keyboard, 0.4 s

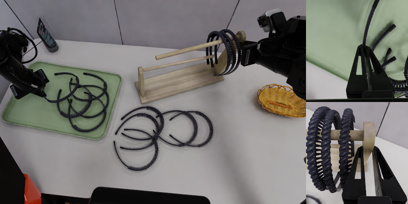R 261 442 408, -27 51 82, 95 0 32, 12. L -379 601 328, 4 100 5, 81 -6 59, 2. Camera 657, 0 89 45, 100 0 0

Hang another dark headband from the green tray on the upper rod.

R> x12 L> d1 r30 w1 x2
